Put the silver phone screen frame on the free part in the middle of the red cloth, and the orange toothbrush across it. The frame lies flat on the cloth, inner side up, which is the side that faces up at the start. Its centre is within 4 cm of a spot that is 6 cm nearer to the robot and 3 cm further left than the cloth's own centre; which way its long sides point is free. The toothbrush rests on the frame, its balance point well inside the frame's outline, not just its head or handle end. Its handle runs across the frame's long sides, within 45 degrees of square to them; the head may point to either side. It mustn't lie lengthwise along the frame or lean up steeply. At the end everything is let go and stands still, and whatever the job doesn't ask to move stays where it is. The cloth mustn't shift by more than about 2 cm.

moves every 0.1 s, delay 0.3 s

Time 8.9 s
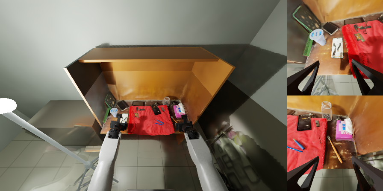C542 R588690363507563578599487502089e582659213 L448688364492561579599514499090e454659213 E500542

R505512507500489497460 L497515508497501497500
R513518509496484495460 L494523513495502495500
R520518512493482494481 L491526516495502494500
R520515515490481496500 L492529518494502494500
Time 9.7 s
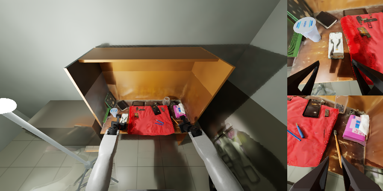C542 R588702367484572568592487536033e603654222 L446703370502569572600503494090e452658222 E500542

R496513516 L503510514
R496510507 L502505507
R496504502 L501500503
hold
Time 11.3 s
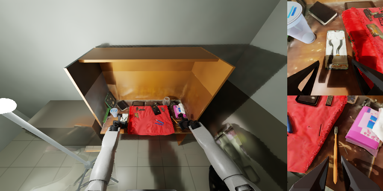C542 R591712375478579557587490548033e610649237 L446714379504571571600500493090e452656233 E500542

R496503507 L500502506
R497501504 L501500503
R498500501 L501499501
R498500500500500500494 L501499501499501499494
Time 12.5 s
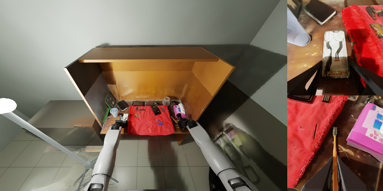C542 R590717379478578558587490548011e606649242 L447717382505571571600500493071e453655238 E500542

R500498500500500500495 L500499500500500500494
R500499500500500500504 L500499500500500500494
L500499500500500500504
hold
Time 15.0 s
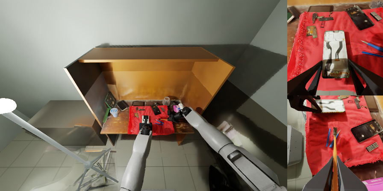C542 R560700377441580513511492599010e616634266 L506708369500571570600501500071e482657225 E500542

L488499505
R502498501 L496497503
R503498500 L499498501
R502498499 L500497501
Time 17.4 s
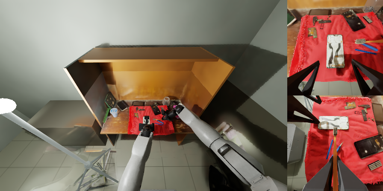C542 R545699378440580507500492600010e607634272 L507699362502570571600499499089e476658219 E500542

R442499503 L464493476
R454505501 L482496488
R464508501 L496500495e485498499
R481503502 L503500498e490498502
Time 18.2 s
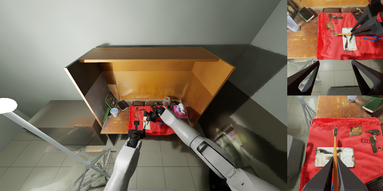C542 R509702377439579506499491600010e587637277 L488692346502571570600499498089e458658203 E500542

R501497503
R500497503
R500497502
R499498501
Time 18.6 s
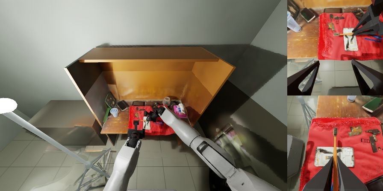C542 R509702377439579507500491600010e587637277 L487691346501571570600500499089e458658203 E500542

hold
hold
R499508500500500502500
R498518501501500504500
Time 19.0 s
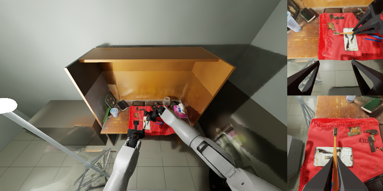C542 R509701378439579507500491600010e586637277 L487691346501571570600500499089e457658203 E500542

R497521499500500504500
R496516497
R496511497
R496508498
R496504498
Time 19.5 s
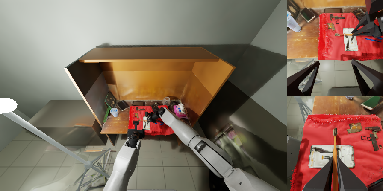C542 R510707379437577509501489599010e584637277 L487691346501571570600500499089e457658203 E500542

R497501498
R498500499
R498499499
R498499499
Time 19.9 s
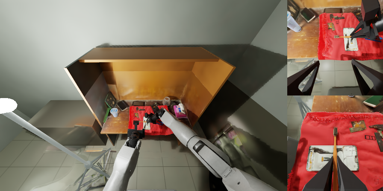C542 R509710378437577508501490600010e582637277 L487691346501571570600500499089e457658203 E500542

R498499499
hold
hold
hold
hold
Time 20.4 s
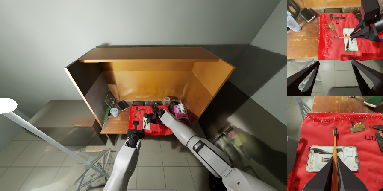C542 R509711378436577508501490600010e582637277 L487691346501571570600500499089e457658203 E500542

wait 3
R501499500500501500526
R501499500500501500526
R501499500500500500516
hold
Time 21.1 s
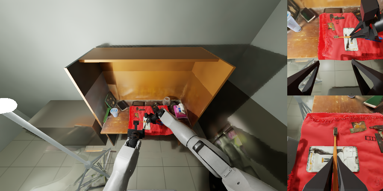C542 R509710378436576508501490599015e582637277 L487691346501571570600500499089e457658203 E500542

hold
hold
hold
R501487499
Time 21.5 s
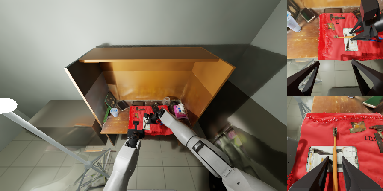C542 R508710378436576509501490599035e582637277 L487691346501571570600500499089e457658203 E500542

R502474499
R509462495500500501540
R517457492500500500540
R529462486501500500539
R535470480500500499520
R535485478499500499508
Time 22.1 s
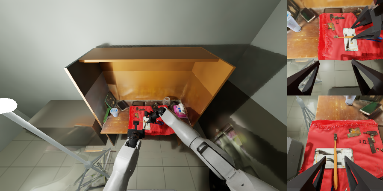C542 R509699377435576508501490599060e588638275 L487691346501571570600500499089e457658203 E500542

R531493481
R517498488
R506500494
R499499498
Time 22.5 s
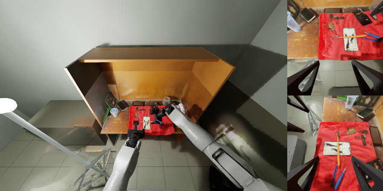C542 R519688372435576509501489599089e601638269 L487691346501571570600500499089e457658203 E500542

R498497500
R498498499
R498498499
R499498499
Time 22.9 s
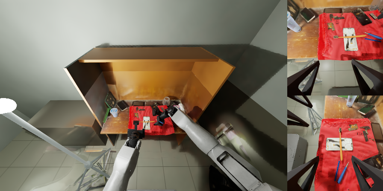C542 R524689369436576509501490599089e606639266 L487691346501571570600500499089e457658203 E500542

hold
hold
hold
hold
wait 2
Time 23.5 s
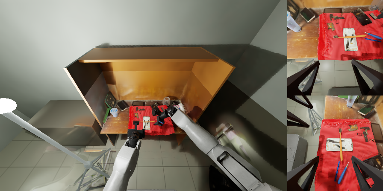C542 R524688368436576508501490599089e606639266 L487691346501571570600500499089e457658203 E500542

hold
hold
hold
hold
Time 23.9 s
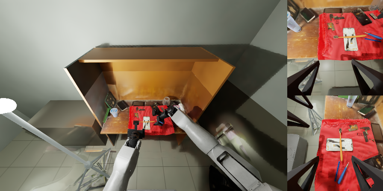C542 R524688368436576508501490599089e606639266 L487691346501571570600500499089e457658203 E500542

hold
hold
hold
hold
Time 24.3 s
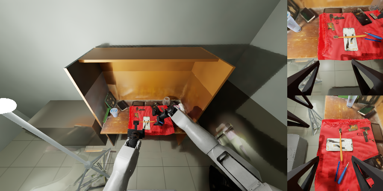C542 R524688368436576508501490599089e606639266 L487691346501571570600500499089e457658203 E500542

done
